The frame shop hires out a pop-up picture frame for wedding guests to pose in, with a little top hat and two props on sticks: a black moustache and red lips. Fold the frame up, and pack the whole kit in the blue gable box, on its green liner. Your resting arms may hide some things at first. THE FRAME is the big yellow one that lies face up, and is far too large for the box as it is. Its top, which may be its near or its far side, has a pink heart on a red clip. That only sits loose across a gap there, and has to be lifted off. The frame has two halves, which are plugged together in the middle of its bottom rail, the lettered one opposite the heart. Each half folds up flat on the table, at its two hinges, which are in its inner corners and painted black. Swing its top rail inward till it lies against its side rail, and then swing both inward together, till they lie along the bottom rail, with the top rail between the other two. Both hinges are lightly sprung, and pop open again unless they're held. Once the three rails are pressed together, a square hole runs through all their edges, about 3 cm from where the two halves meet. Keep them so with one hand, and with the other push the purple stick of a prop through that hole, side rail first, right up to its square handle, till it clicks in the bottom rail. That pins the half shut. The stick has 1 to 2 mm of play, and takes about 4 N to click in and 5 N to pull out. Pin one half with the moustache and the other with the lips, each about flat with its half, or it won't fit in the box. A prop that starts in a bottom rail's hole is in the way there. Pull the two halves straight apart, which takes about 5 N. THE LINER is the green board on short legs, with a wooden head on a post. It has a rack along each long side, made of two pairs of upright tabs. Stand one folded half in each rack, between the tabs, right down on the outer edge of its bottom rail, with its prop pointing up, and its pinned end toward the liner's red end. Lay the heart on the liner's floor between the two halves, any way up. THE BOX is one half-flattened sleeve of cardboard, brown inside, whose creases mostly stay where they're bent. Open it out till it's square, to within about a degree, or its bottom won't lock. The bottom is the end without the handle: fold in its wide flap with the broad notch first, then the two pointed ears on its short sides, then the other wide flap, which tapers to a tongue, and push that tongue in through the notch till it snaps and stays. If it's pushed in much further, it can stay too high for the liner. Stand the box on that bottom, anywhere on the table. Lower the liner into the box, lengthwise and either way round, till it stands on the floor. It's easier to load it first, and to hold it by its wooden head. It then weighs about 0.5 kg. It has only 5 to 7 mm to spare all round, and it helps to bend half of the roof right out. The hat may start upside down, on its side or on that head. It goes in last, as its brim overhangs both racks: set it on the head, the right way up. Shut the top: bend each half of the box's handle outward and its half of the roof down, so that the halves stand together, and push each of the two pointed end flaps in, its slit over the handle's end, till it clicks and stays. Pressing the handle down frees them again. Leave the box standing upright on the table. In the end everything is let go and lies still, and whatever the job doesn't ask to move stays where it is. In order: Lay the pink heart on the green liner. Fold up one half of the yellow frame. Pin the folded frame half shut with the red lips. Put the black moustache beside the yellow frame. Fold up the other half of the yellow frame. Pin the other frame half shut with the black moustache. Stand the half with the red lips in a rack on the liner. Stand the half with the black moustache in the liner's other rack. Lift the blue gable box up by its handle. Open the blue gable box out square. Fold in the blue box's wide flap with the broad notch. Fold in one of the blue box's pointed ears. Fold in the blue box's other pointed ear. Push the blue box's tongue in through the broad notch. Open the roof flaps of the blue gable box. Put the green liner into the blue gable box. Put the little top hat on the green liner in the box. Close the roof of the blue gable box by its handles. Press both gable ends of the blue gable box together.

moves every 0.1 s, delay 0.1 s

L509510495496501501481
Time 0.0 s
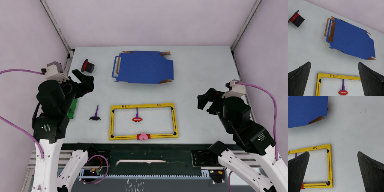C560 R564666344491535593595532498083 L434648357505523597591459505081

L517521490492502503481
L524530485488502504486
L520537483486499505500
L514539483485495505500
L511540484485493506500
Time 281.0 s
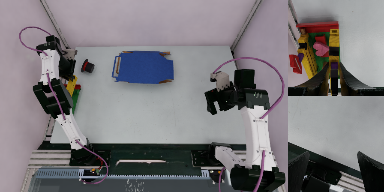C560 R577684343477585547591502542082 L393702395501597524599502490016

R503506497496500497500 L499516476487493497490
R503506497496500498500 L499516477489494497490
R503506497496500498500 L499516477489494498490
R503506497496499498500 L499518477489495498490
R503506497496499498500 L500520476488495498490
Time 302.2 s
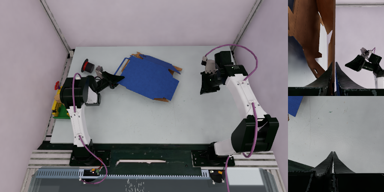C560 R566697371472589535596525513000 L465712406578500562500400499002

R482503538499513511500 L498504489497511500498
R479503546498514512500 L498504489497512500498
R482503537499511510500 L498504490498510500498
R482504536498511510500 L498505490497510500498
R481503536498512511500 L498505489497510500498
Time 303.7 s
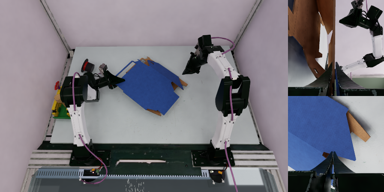C560 R549708412461584537581550470000 L466712401592499540500400498002

R482507529495511511500 L495505492496506500498
R481506531495512511500 L495505493496505500498
R478504541495513512500 L495505494496505500498
R482505529495510510500 L495505495496504500498
R482513524493511511500 L495505495496504500498
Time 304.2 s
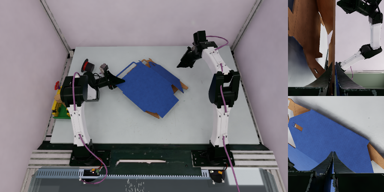C560 R544711425458582540571557459000 L467712400593499537500400498002

R482518521491512511500 L495504495496504500498
R480518528492513512500 L495504495496503500498
R483516522494510510500 L495504496496503500498
R486520510494507508500 L495505496496502500498
R489518502496504506500 L495505496496502500498
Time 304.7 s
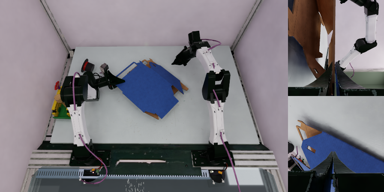C560 R539720433455581538559559446000 L467712400593499535500400498002

R490516503499503504500 L495505496496502500498
R491520503499502504500 L495505496496502500498
R492518501498501503500 L495505496496502500498
R494516500 L495504497496502500498
R495516499 L496503497497502500498
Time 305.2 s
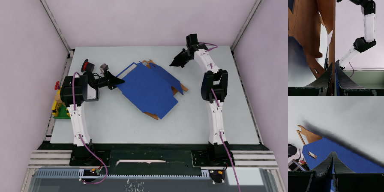C560 R537723434454580539557560444000 L466713399594500534499400501002

R495516498 L498502498
R495517497
R495515497
R495515496
R495513497
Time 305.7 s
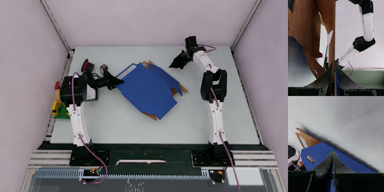C560 R536727434454580539557560444000 L465713399594500534499400501002

R496511498
R496508498
R497506498
R497507497
R498507497
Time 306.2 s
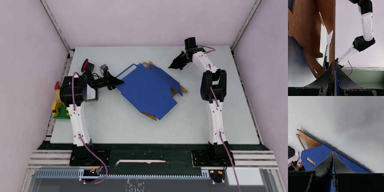C560 R536728434454579539557561444000 L465714399594500533499400502002

R498506497
R498506497
R498506497
R498506497
R498506497
R498506497
R498506497
R498506497
R498505497
R498503498
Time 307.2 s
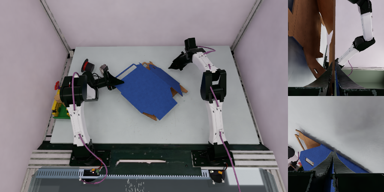C560 R536729433453580538556560443000 L465714399594500533499400502002

R498501499
hold
hold
hold
hold
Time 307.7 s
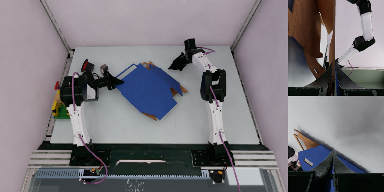C560 R535730433453579538556561443000 L465714399594500533499400502002

R497502497
R494505494
R493506493
R492500495
R495492500504501500500
R497493498503501498500
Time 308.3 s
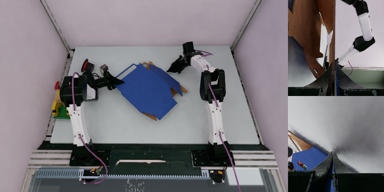C560 R533734431451579537555561443000 L465714399594500533499400502002

R499493498502501497500
R500494498501501497500
R501494498501501497500 L504494504
R502494498501501497500 L508488507
R503494498500501497500 L512483512
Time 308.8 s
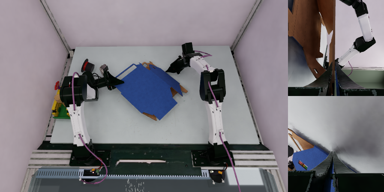C560 R532734431450578538554562443000 L465714400594500533499400503002

R503494498500501496500 L516479514
R503494498500501496500 L518476516
R503494497500501497500 L521475517
R502494496500501497500 L525473519503498500498
R502494496 L527472520503497500498
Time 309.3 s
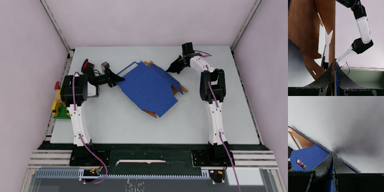C560 R532734432452578540554562444000 L468711403595501531499400504002

R501494494 L528474521503497500498
R501494494 L528476522502496500498
R500494493 L527479522502496500498
R500494493 L525483519501496500498
R500494493 L521487517500496500498
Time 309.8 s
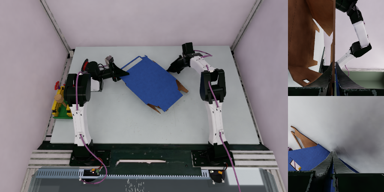C560 R532734432452578540554563444000 L475706409595500530500400502002

R500494493 L516491513500496500498
R500494493 L515493512501496500498
R500494493 L514495512501496500498
R500494494 L515495513501496500498
R499494495 L513496512501496500498
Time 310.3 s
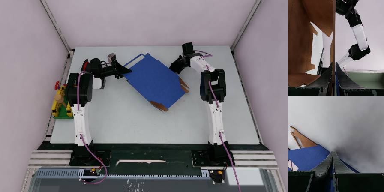C560 R533734431453579540555561443000 L478704411596501529500400503002

R498494497 L512497513502495500498
R498494497 L512498513502495500498
R498494498 L511499513502495500498
R498494498 L511499512501495500498
R497494498 L509499511501495500498
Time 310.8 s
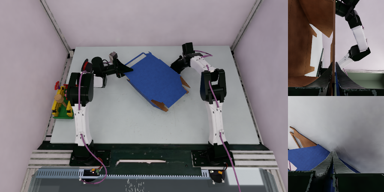C560 R533734431454579540555561442000 L479703413596500529500400502002

R497494498 L509499510501494500498
R497494498 L508500509501494500498
R497494498 L508500509501494500498
R498494498 L508500509501494500498
R498494498 L508500509501494500498
R498494498 L508500509501494500498
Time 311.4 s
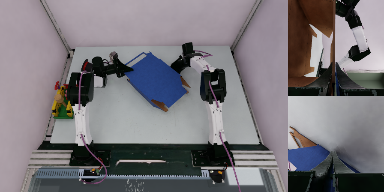C560 R533734431454580539555560442000 L480703413596500529500400502002

R497494499 L507500509501494500498
R497494499 L506500509501495500498
R497494499 L504500508501495500498
R497495499 L501500507500496500498
R497494500 L501501507500496500498
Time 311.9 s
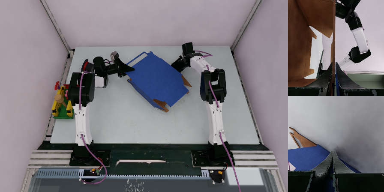C560 R533734430454580539555560442000 L481703414595500530500400502002

R497494500 L501501507500496500498
R497494499 L501501507500496500498
R497494500 L501501507500496500498
R497494500 L501501507500496500498
R497494499 L500501507500496500498
R497495499 L499501506500496500498
R497495500 L498501506500497500498
R497494500 L498501504
R497495499 L498501504
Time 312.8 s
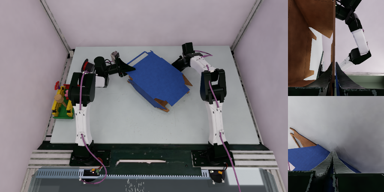C560 R533734430454580539555560442000 L483703414595500531500400501002

R497494500 L498501504
R497494499 L498501504
R497494500 L498501504
R497495500 L498501503
R497494500 L498501503
R497495499 L498501503
R497494500 L498501503
R497495500 L498501503
R497494500 L498501503
R497494500 L498501503
R497494500 L499501502
R497494500 L498501502
R497494500 L498501502
R497494500 L498501502
R497495500 L501501504
R497495500 L503501506
R497495500 L503501506
R497495500 L503501507
R497495500 L504501507
R497495500 L503501507
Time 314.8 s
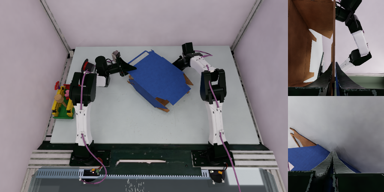C560 R533734430454580539555560442000 L484703416595500532499400501002

R498495500 L501501505
R498495501 L499501503
R499495501 L499501502
R500495502 L499501501
R500496502 L499501501
R500496502 L499501501
R500496502 L499501501
R500495502 L499501501
R500496502 L499501501
R500496502 L499501501
R500495502 L499501501
R500496502
R500496502
R500496502
R508483504 L499502501
R516471506 L499504501
R523459508 L499505501
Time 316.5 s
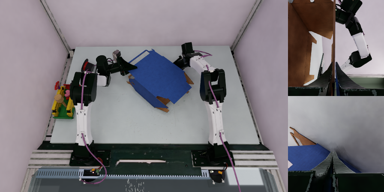C560 R533733429454581537556559442000 L485703417595500533499400501002

R522462510 L499505500
R529463507508497498500 L499507499
R535467503513494495500 L499509497
R543472498518492492500 L500509496
R546476493521490490500 L500509496
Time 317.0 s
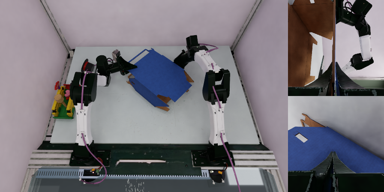C560 R538718428452579538561562450000 L485703418594500535500400501002

R547482490524489489500 L500508496
R546486492527488489500 L500508495
R545489493528487489500 L500508495
R545490495529487489500 L500508495
R544489496529487489500 L499508494
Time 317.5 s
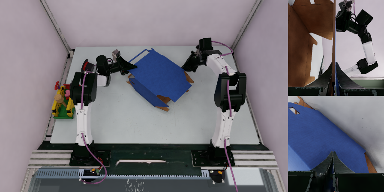C560 R551712416452574547573563475000 L485703418594500535500400501002

R544488495530487489500 L498508493
R543488494530487489500 L497508493
R543488492530487489500 L496509492
R542490490529487489500 L496509492
R539492487529487488500 L496508492
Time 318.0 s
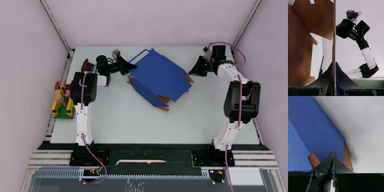C560 R563708406449565557581559505000 L485703418594500535500400501002

R534495483528487488500 L496508492
R531497479528486488500 L496508492
R527499478528486488500 L496509492
R523501476529486488500 L496509492
R518504475528486489500 L496508492
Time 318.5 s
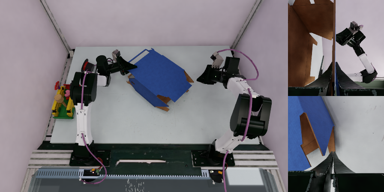C560 R571707391444553564583543536000 L485703418594500535499400501002

R514504474528486489500 L497508492
R504504476528486489500 L497509492
R497505477528487488500 L497508492
R487505482528487489500 L497508492
R484504489526488489500 L497508492
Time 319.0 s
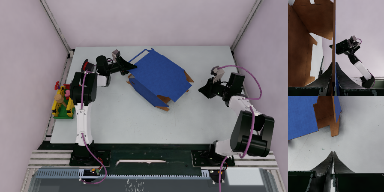C560 R569709377438542566578524557000 L484703418594500535499400501002

R486501497522491491500 L497508492
R489500502519493493500 L497508492499503500498
R492500504516496494500 L497508492499503500498
R493502504513497495500 L498508492499503501498
R497502506510499496500 L499508493500503501498
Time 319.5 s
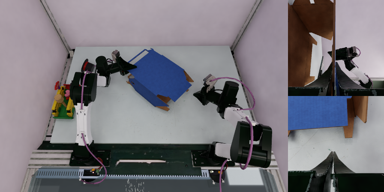C560 R561710372432535565570507571000 L484703418593499536499400501002

R500501507507502497500 L499508493500504501498
R502502507505504498500 L499508493500504501498
R501504505503504499500 L499508493500504501498
R502506505502505499500 L499508493500503501498
R505507507501506499500 L499508493500503501498
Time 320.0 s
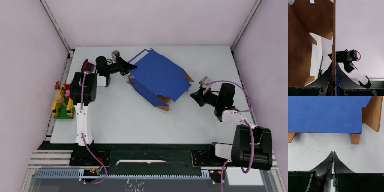C560 R557710371429532563567501574000 L484703418593499536498400501002

R505507507501507499500 L499508494500503501498
R505506507501507500500 L499508494500503501498
R506506508501507500500 L499508494500503501498
R508505509500507500500 L499508494500503501498
R510505510500508500500 L499508494500503501498
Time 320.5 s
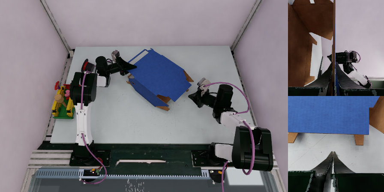C560 R555710370429532563567501574000 L484703418593499536498400501002

R510505510500508500500 L499508494500503501498
R510505509500507500500 L500508494500503501498
R510505509500507500500 L499507494500503501498
R510505509500507500500 L500507494500503501498
R510505509500507500500 L500507494500503501498
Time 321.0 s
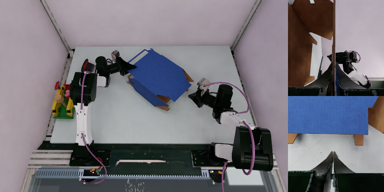C560 R555710371430532564567501574000 L484703418593499536498400501002

R510505509500507500500 L500507494500503501498
R510505509500506500500 L500507494500503501498
R510505509500506500500 L500507494500503501498
R509505508500506500500 L500507495500503501498
R509505507500506500500 L501507495500503501498
R509506507499505500500 L501507495500503501498
R509506507499505500500 L501507495500503501498
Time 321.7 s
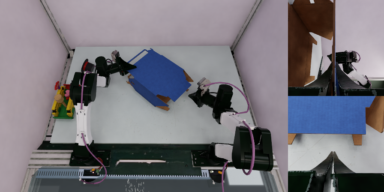C560 R555710371431531565568501573000 L483703418593499536498400501002

R508505507500505500500 L501507495500503501498
R508505507500505500500 L501507495500503501498
R508505507500505500500 L501507495500503502498
R508505507499505500500 L501507495500503502498
R508505506499505500500 L501507495500503502498
R508505506499504500500 L501507495500503502498
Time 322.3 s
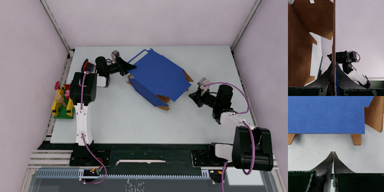C560 R556710371431531566569500572000 L483703418593499536498400501002

R507505505499503500500 L501507495500503502498
R507505505499503500500 L501507495500503502498
R507505505499503500500 L501507495500503502498
R507504505499503500500 L501507495500503502498
R507504505499503500500 L501507495500503501498
R507504505499503500500 L501507495500503501498
R507504505499503500500 L501507495500503502498
R507504505499503500500 L501507495500503502498
R505503504 L501507495500503502498
R504501504 L501507495500503502498
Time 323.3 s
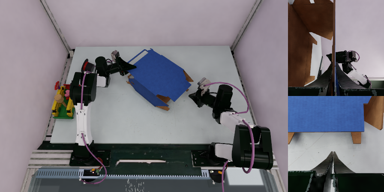C560 R557711372432532566570502571000 L483703418593499536498400501002

R502499503 L501507495500503502498
R502499503 L501507495500503502498
R501499502 L501507495500503502498
R501499502 L501507495500503502498
R501499502 L501507495500503502498
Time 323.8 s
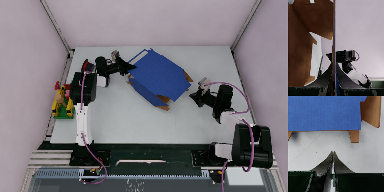C560 R557712372433533567571502570000 L483703418593499536498400501002

R501499502 L501507495500503502498
R501499502 L501507495500503502498
R501499502 L501507495500503502498
R501499502 L501507495500503502498
R499498505 L501507493500503502498
R496497509501500500500 L502507491500503502498
R494496512 L502507489500503502498
R492493515502498500500 L502507488500503502498
R490488518503498499500 L502507489500503502498
R491485521504498499500 L502507490500503502498
R493476515505498500500 L502507492500503502498
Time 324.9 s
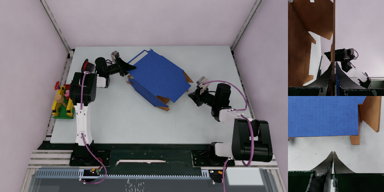C560 R555712376432534565570502571000 L483703417593498536497400502003

R497468509505499501500 L502507492500503502498
R497461506505499502500 L502507492501503502498
R496456505505499502500 L502507492501503502498
R494455506504499503500 L502507493501503502498
R491458506502499503500 L502507493501503502498
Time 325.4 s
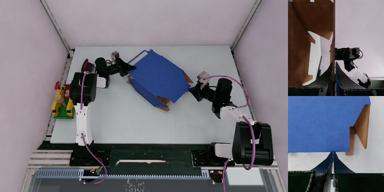C560 R555702378432529568570499571000 L483703416593498536497400502003

R488462507501498504500 L502507493501503503498
R484463508501498503500 L502507493501503503498
R482464511502499503500 L502507493501503503498
R481466514502499503500 L502507493501503503498
R480469517502500503500 L502507493501503503498
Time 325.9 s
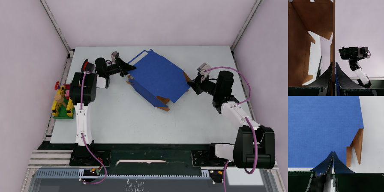C560 R550691382430525567569500572000 L483703416593498536497400502003

R479473520502501503500 L502507493501503503498
R477479522502501503500 L502507493501503503498
R476481524502501503500 L503507493501503503498
R476482527504501504500 L502507493501503503498
R476481529506502504500 L502507493501503502498
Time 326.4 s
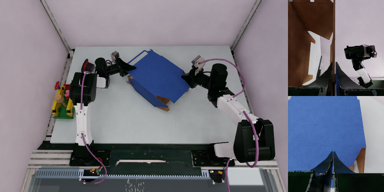C560 R542687389429524566568502573000 L483703416593498536497400502003

R483482522507502503500 L502507493501503503498
R489482515506502502500 L502507493501503503498
R495480509506502502500 L503507493501503503498
R496480508506501502500 L503507493501503503498
R507483496506500501500 L502507493501503503498
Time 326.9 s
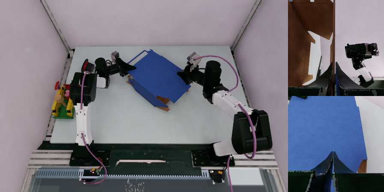C560 R539687393430522567570503572000 L483703416593498536497400502003

R517486485505500501500 L502507493501503503498
R524488477505500501500 L502507493501503503498
R530497472504500500500 L503507493501503502498
R529506472502500499500 L503507493501503502498
R525514474500500498500 L503507493501503503498
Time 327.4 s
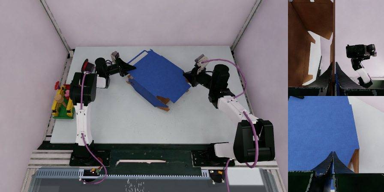C560 R550686386433520572574502568000 L483703416593498536497400502003

R522524480498502497500 L502507493501503503498
R520530486497503496500 L502507493501503503498
R519532491497504495500 L503507493501503503498
R519535494497506495500 L503507493501503503498
R519537498498507495500 L503507493501503503498
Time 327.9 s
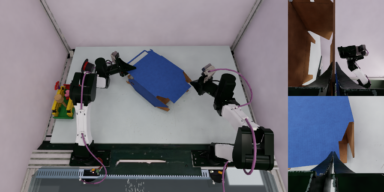C560 R558697381438526574577504563000 L483703416593498536497400502003

R520537501498508495500 L503507493501503503498
R517540504498510494500 L503507493501503503498
R513537506500510494500 L503507493501503503498
R511535507501510493500 L503507493501503503498
R507522507502507494500 L503507493501503503498
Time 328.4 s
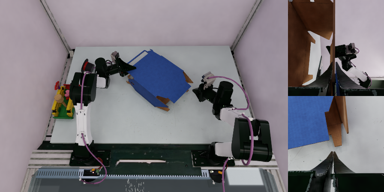C560 R564715380448535578584507553000 L483703416593498536497400502003

R503515508504506495500 L503507493501503503498
R500509508505505496500 L503507493501503503498
R499513506503505496500 L503507493501503503498
R498514504502504497500 L503507493501503503498
R499506505503503498500 L503507493501503503498
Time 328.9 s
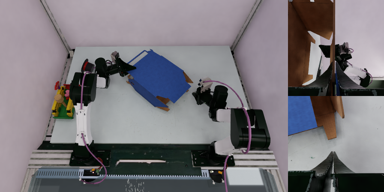C560 R564723381454539580588503548000 L483703416593498536497400502003

R499504505503503498500 L503507493501503503498
R499503504502503499500 L503507493501503503498
R497505503502502499500 L503507493501503503498
R497507502501502499500 L503507493501503503498
R497505501 L503507493501503502498
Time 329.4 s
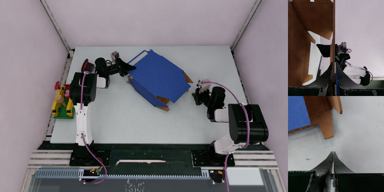C560 R564726382458539582589501545000 L483703416593498536497400502003

R497503502 L503507493501503502498
R497502502501502500500 L503507493501503503498
R497501501 L503507493501503503498
R497500500 L503507493500503503498
R497499500 L503507494501503503498
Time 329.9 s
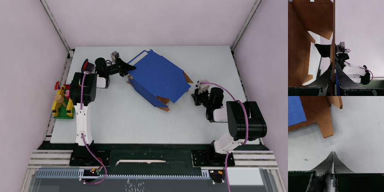C560 R564727383459540582590501544000 L483703416593498536497400502003

R497498500 L503507493501503503498
R497498500 L503507494501503503498
R497499500 L503507493501503503498
R497499500 L503507493501503503498
R497499500 L503507493501503503498
R497499500 L503507493501503503498
R497499500 L503507494501503503498
R497499500 L503507494501503502498
R498500499 L503507493501503503498
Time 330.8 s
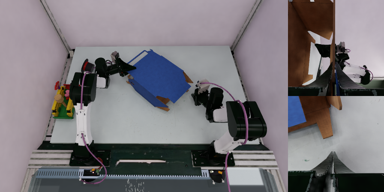C560 R564727383460539583590501544000 L483703416593498536497400502003

R499500499 L503507494501503503498
L503507494501503502498
L503507494501503502498
L503507494501503503498
R495493496504495502500 L503507494501503503498
R492487493508490505500 L503507494501503503498
R488481489512486507500 L503507494501503503498
R487475489514483509500 L503507493501503502498
